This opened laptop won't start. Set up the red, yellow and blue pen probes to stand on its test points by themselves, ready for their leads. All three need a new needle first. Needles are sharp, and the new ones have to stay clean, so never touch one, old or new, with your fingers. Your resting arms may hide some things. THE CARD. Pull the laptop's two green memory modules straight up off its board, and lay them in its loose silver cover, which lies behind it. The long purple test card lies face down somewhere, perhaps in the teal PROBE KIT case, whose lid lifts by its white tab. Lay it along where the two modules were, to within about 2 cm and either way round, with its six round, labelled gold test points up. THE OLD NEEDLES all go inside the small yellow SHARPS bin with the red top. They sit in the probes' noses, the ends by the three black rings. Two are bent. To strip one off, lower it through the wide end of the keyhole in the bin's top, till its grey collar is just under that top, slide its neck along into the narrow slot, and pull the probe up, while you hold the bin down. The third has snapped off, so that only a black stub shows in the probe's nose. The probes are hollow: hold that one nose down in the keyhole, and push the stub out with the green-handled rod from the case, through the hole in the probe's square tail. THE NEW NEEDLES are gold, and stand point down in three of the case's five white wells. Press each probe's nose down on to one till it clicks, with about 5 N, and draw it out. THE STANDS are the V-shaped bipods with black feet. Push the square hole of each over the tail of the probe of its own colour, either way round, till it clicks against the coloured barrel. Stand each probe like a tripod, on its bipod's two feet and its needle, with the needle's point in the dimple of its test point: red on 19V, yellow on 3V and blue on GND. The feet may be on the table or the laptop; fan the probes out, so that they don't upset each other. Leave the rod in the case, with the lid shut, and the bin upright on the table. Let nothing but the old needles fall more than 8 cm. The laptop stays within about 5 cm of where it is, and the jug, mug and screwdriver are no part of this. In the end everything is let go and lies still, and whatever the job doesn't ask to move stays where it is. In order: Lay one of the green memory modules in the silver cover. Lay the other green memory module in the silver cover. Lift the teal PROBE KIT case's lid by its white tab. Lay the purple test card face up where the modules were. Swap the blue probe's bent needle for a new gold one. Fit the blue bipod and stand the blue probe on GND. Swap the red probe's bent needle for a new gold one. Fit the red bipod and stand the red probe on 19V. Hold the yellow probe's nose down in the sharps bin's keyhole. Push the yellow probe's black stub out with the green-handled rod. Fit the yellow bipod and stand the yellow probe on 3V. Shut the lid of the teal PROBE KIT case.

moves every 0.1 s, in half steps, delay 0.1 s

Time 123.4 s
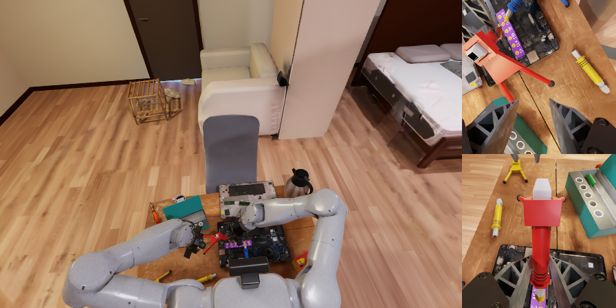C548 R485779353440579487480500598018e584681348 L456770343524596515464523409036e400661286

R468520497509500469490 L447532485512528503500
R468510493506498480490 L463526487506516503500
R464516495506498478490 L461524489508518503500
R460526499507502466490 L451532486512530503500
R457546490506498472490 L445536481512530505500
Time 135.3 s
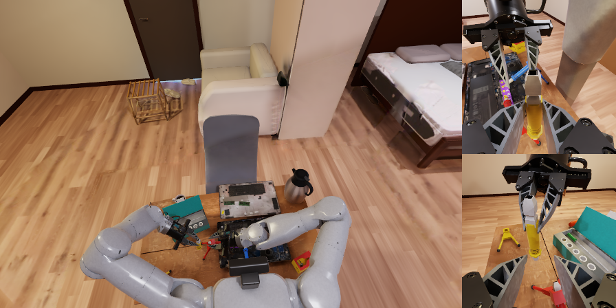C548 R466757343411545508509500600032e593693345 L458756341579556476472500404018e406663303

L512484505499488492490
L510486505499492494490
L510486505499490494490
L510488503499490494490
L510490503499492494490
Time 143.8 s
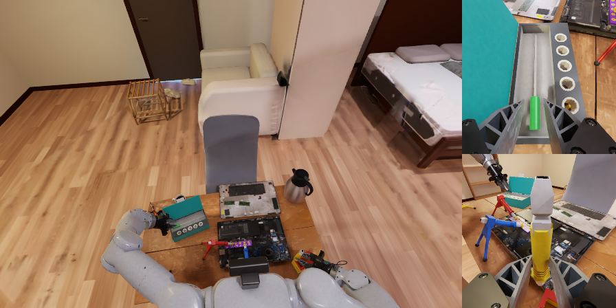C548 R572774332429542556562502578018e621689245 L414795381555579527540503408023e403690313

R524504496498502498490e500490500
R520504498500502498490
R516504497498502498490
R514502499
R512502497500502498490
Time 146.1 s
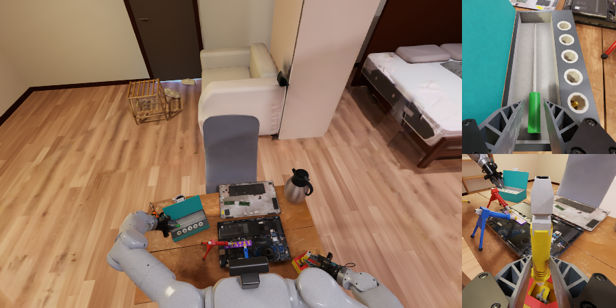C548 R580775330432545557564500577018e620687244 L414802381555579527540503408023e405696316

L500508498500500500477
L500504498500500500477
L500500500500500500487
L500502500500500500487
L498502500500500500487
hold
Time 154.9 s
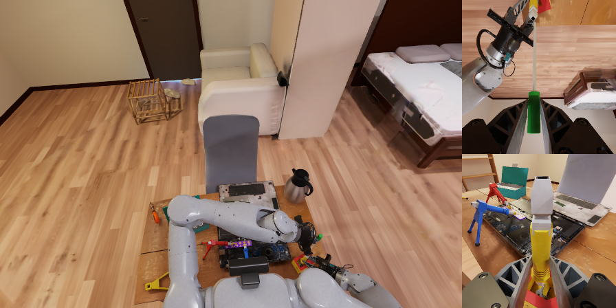C548 R580781331432545557564500577018e622690247 L582715330576565505494500600013e456677342

L502510496500502498490e498490498
L498506498
L498504500
hold
hold
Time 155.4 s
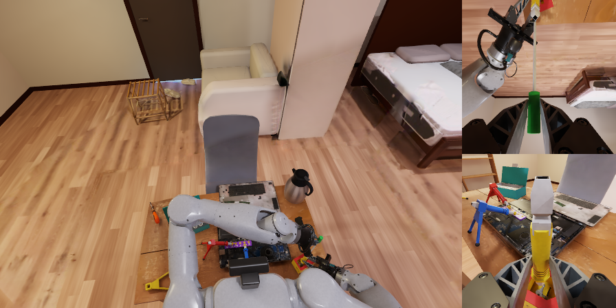C548 R580781331432545557564500577018e622691247 L583717329576564504495500600013e456677342

R500508500 L498514502
R500512500 L498524504
R500512500 L498528500
R500510502 L498522500
R500508502 L498518500
R500510500 L498514500
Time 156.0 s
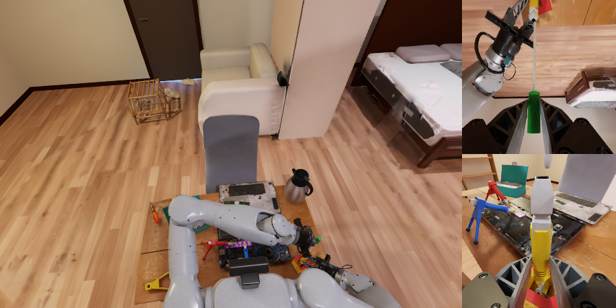C548 R580783331432545557564500577018e623692248 L582722330577564504495500600013e456679343

R500512500 L498510498
R500512500 L500510498
R500510502 L500510500
R500510502 L500510500
R498506500 L500506498
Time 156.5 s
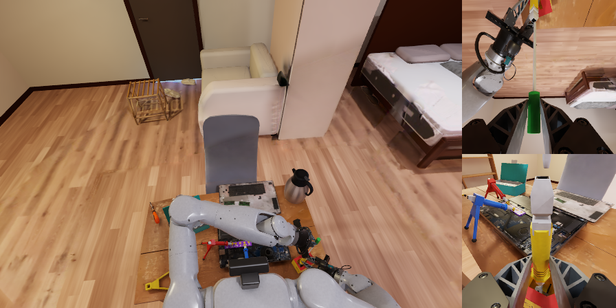C548 R580786331432545557564500577018e624693250 L582724330576564504495500600013e456680343

R500504500 L500504498
L500502498
hold
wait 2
L498506496
L497508494
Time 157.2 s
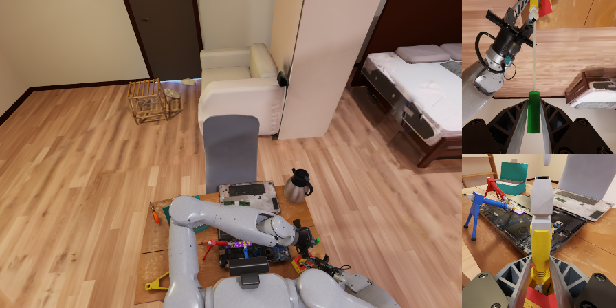C548 R580787331432545557564500577018e624694250 L582725330576564504495500600013e456680343

L496506496
L498506500
L500508504
L500510504
L498512502
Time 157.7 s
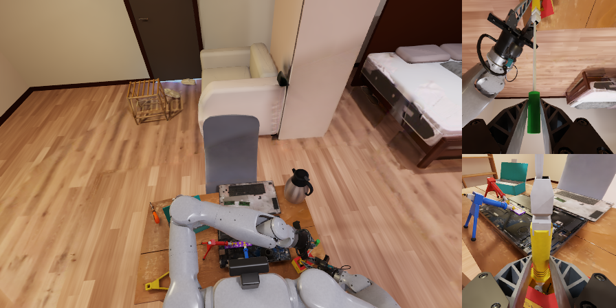C548 R580787331432545557564500577018e624694250 L582726329577564504495500600013e456681343

L498508500
L498504500
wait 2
L500532500
L500560500
L498574498
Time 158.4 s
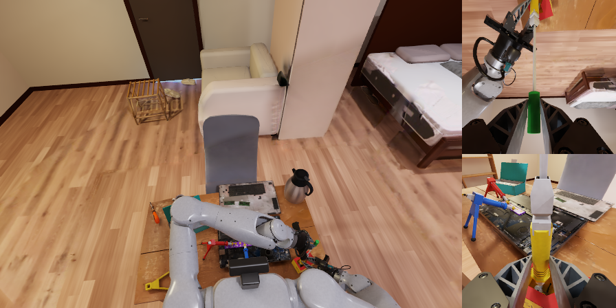C548 R580787331432545557564500577018e624694250 L582731330577564504495499600013e456684344

L498572496
L498574496
L500570498
L500544500
L500536500e504528500
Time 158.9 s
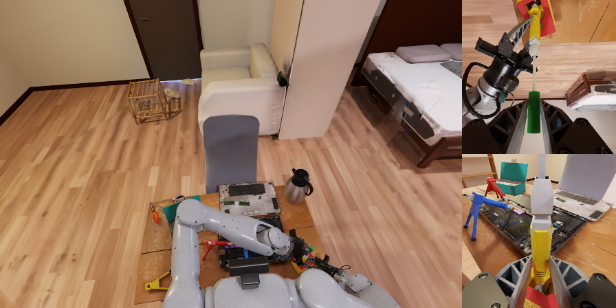C548 R580787331432545557564500577018e624694250 L582748330577564504495500600013e457692345

L500538500e504530500
L500538500
L500526500
L500522500
L500520502
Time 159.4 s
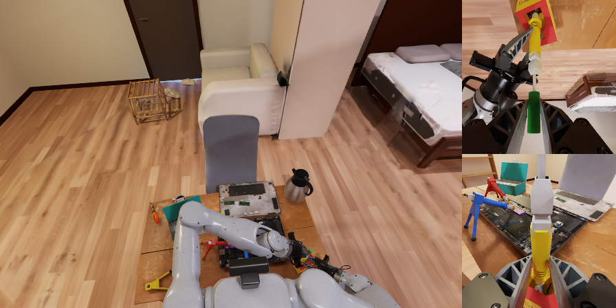C548 R580787331432545557564500577018e624694250 L582756330577564504495500600013e458697345

L500518502
L500510500
L500512500
L498516500
R496498500 L498520502
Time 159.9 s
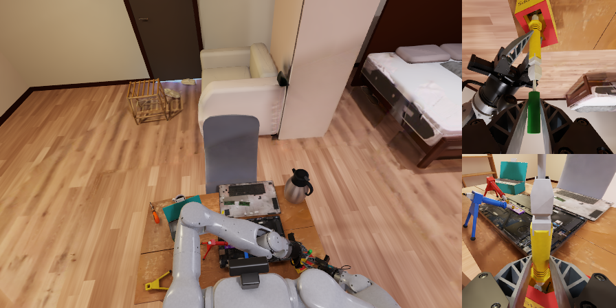C548 R580787331432546557565500576018e624694250 L583758330577563504495500600013e458698345

R496496500 L496522502
L496518500
L498510500
L498508500
L498506500
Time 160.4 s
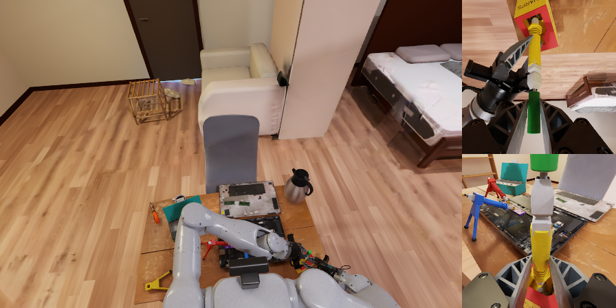C548 R579787331432545557564500577018e624694250 L582761330577564504495500600013e459699345

L498506502
L498506502
L498504502
L498504500
hold
L498472500
L500442500
R504504500 L504430500
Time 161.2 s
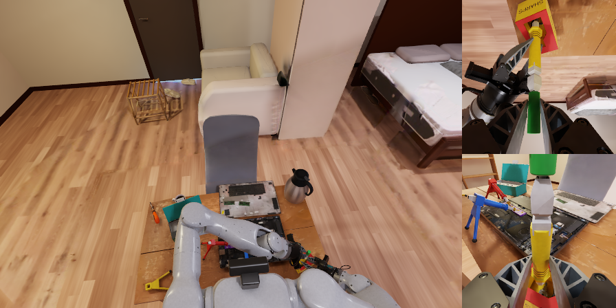C548 R579786331431545557564500577018e624694250 L581759330575566504495500600013e458698345

R504506498 L506422499503502494490
L504420500
L506424501
L506424501
L504420500e494480497
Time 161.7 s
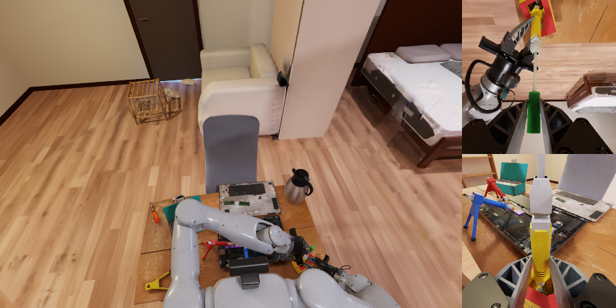C548 R580787331432545557564500577018e624694250 L581743329575566503495501600013e457691344

L504426500e494486497
L506424501503500494490
L504418500
L504426502
L491432515497492494490
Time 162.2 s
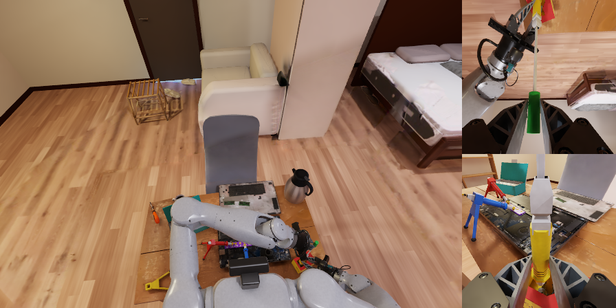C548 R580787331432545557564500577018e624694250 L581727329576565503496500600013e455685344

L476432526489484491490
L478444524493486491490
R500478500 L467468529489484491490
R500458500 L453484538483478488490
R502468498 L463490533487482491490
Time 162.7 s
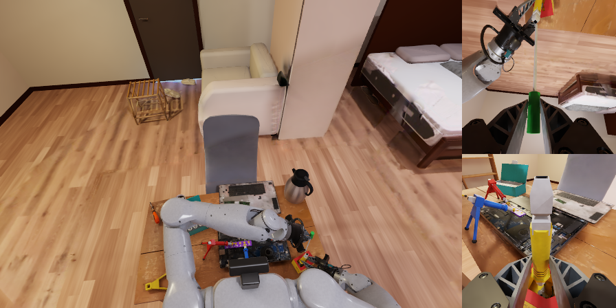C548 R579784331431545557564500577018e624693249 L574718335578562506483511598013e447684342

R502476496 L463492529487482491490
R500472496 L453490538483476488490
R500478498 L461492533487482493490
R502492496 L461494531487482493490
L451496536483476490490
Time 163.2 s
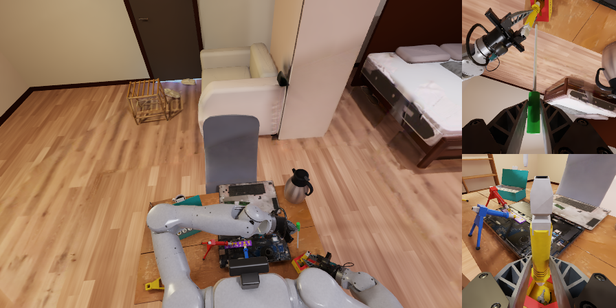C548 R580778331432545557564500577018e621689245 L564718343580559511468526591013e434689338

L459496533487480493490
L459496533487482493490e460528478
L451498538483478490490e452534472
L457498532487480493490
L455498530487480493490
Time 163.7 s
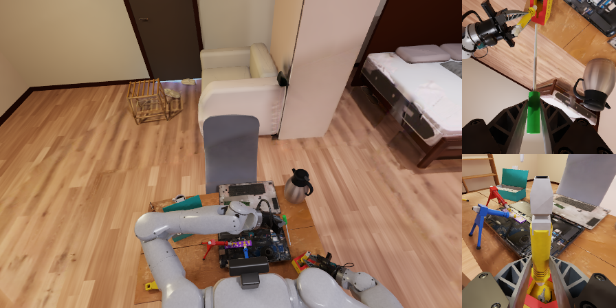C548 R580778331432545557564500577018e621689245 L552720352581557517454542578013e423694333

L447500536483478490490
L453502534487480493490
L455504532486480495490
L447506534483478492490
L453504534487480493490
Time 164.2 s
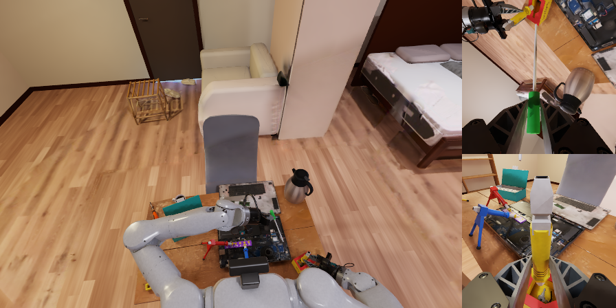C548 R580778331432545557564500577018e621689245 L540723359580556522444555562013e414697325

L451504532486480495490
L445508533484478495490
L451506532488480495490e475520468
L451508532486480495490e477520468
L443512533483476492490
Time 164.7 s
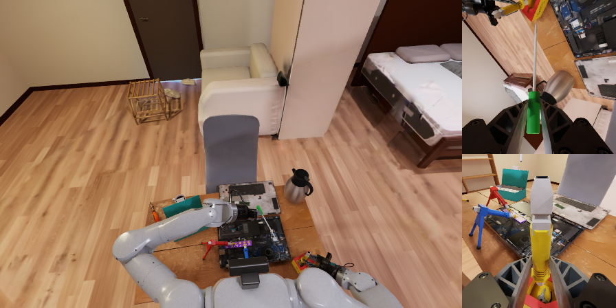C548 R580778331432545557564500577018e621689245 L528726366578557527437565543013e406700317

L447510534486478495490
L447512532484480495490
L441516533482478494490
L447512532486480497490
R480488520498498500490 L456512524488482497490
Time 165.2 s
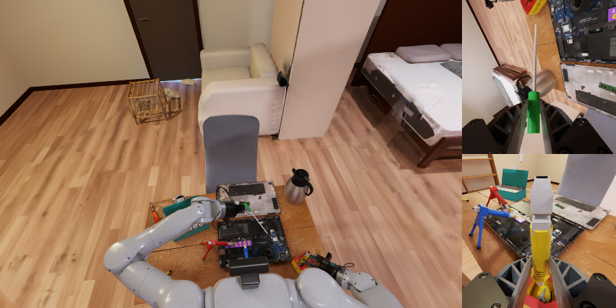C548 R580778331432545557564500577018e621689245 L514732373575558531435573520013e401702309

R461476539498496500490 L454514524486480497490
R448468548502492500490 L448518526484480497490
R463480533 L464510521492486497490
R463478535502494500490 L464512519492486497490e493512483
R456476542500494500490 L458514518486482497490e492512479
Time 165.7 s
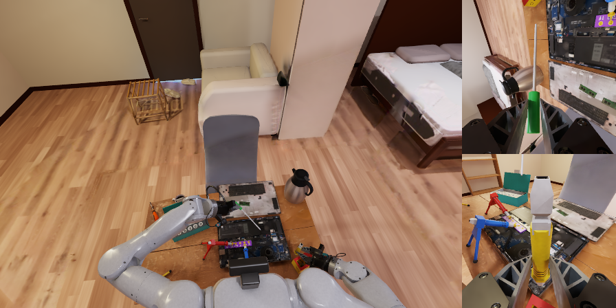C548 R571773339430546555562501579018e623689249 L504736377572561534435576502013e398702304

R446468550502492500490 L448516522484480497490
R461478533502494500490 L464508519492486497490
R461478533502494500490 L462510519492486497490
R454478540500494500490 L456516516486482497490
R442470547502490500490 L448520520484480497490
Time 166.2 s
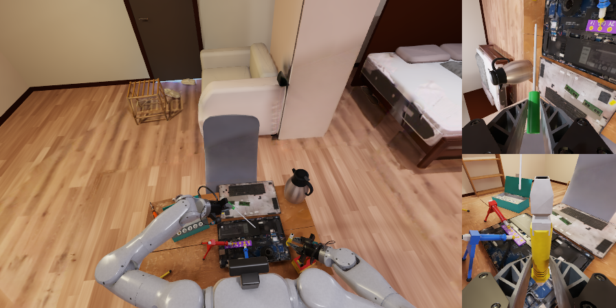C548 R561767348428546552559501581018e626692255 L494741380569563535438577484013e397703300

R459478533502492500490 L465512515490486499490
R457480532502492500490 L463514515490486499490
R450482540500494500490 L457518514488484497490
R438474543502490500490 L448524518486480497490
R455482528502492500490 L465514513490486497490
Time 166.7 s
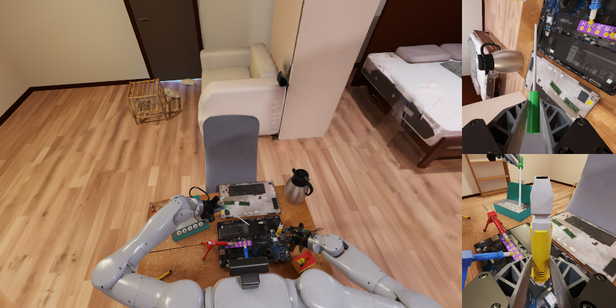C548 R550762358425546547554502584018e630695267 L484747383566566536443575467013e395703297

R453484528502492500490 L465514513490486499490
R445486535502492500490 L457518512486484499490
R434482539502490500490 L449522514484482497490
R454490526502492498490 L463514511490486497490
R452492524502490498490 L463516509490486499490
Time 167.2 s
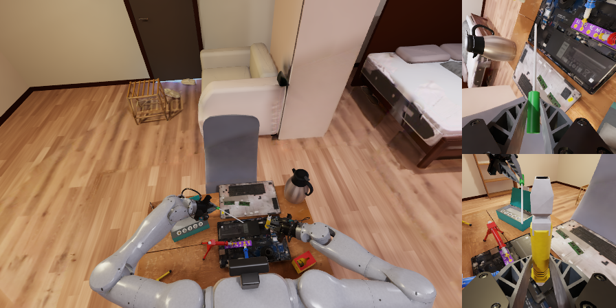C548 R537758366422545543549501587018e631697283 L475753385563568536451572451013e395703294

R441496527500490498490 L459520509486484497490
R429494530502488498490 L451524512484480497490e499512490
R450498520502492500490 L465516509490486499490e499512492
R448504516502492500490 L467512509490486497490
R438508517500490498490 L459518509488484497490
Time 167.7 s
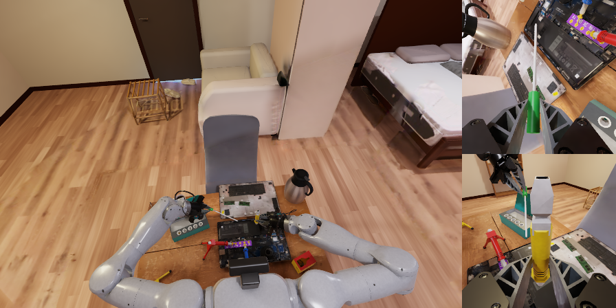C548 R524757372419545538543501590018e629697300 L466759386561571535459566437013e394705293

R425512514500488498490 L451522510486480497490
R445508509500492500490 L465516505490486499490
R446514503500490500490 L465516505490486499490
R439520507500490498490 L461520505486484497490
R427524504500488500490 L453524506484482497490
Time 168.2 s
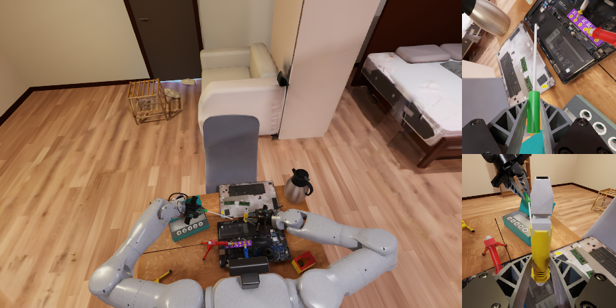C548 R509760375417546532536501593018e622698316 L457764387559574534470559425013e394705292

R446516501500492500490 L465514505490486497490
R448520500500492498490 L468516503490486497490
R438526501500490498490 L462520503486484497490
R428530496500488500490 L454524502484482497490
R448520496500492500490 L470514503490486497490
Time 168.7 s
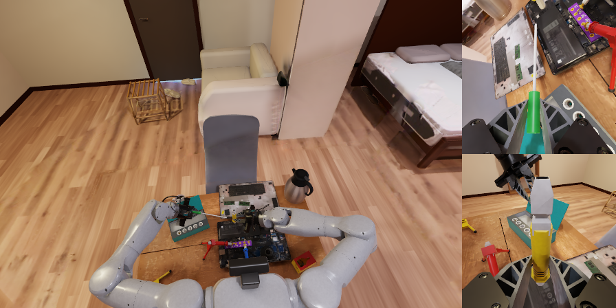C548 R494765376415546526529500596018e613700329 L448770386557576532482549415013e394706291

R476510498 L462522501486482497490
R494502501 L448530500478476494490
L458524500484482497490
L460522501486482495490
L450530496481476492490
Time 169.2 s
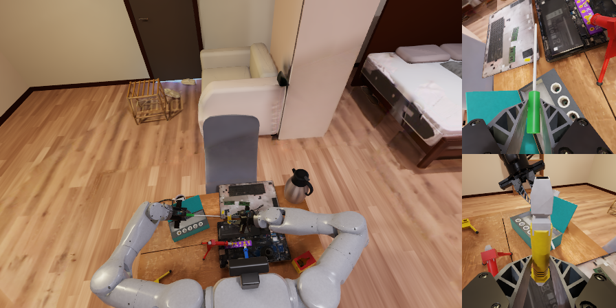C548 R490767375414546523527501596018e609702333 L438777386555578530498537407013e395707292

L458524498486482497490e502516498
L460522497486482495490e504516500
L450528496481474490490
L458520496486480497490
L466516497488484497490
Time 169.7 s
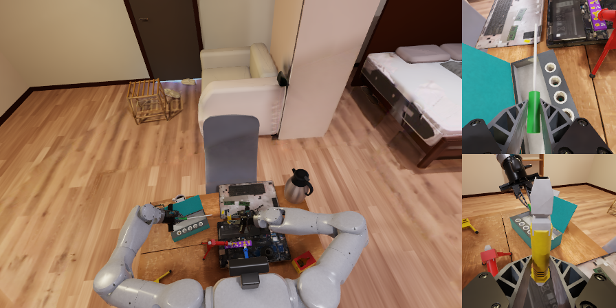C548 R490767375414546523527501596018e609702334 L426785384555579528518521404013e395710292

L464518497487482493490
L458522494487480493490
L470520497490484495490
L478518498492490497490
L486514499494492497490
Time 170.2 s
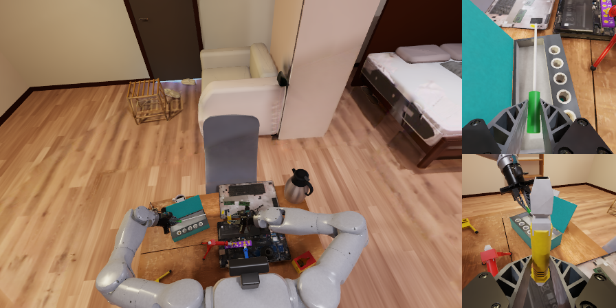C548 R490767375414546523527501596018e609702334 L418790382555579527532510406013e396712293

L488510501496492498490
L490508501496494498490
L492506503496496498490
L494504503498496500490
L494504503498496500490
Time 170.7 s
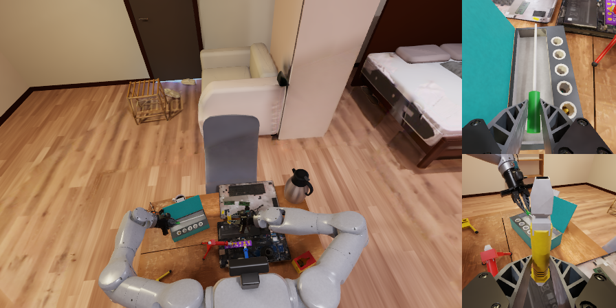C548 R490767375414546523527501596018e609702334 L416794381555579526536506407013e397713295

L494504501498496498490
L494504501498496498490
L496500502
L500496504
L502494504
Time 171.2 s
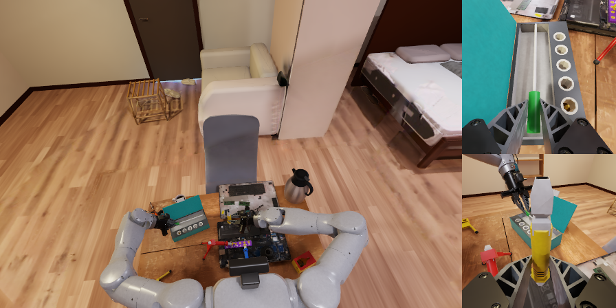C548 R490767375414546523527501596018e609702334 L414795381555579526539504408013e397714295

L502494504
L500494504
L500494504
L500494504
L500496504
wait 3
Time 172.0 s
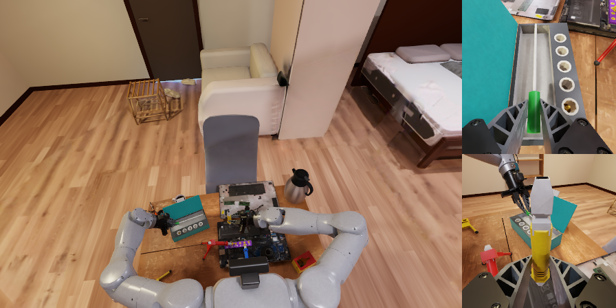C548 R490767375414546523527501596018e609702334 L414795381555579527539504408013e397714295

hold
L500506500502498498490
L498514502503498494490
L496524498
L498524498
L500520498
L500518498
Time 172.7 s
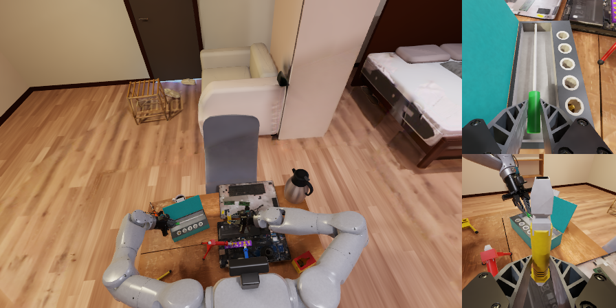C548 R490767375414546523527501596018e609702334 L414798382557577528540504408013e398716296

L498518498
L498516498
L498516496
L500516496
L500514496
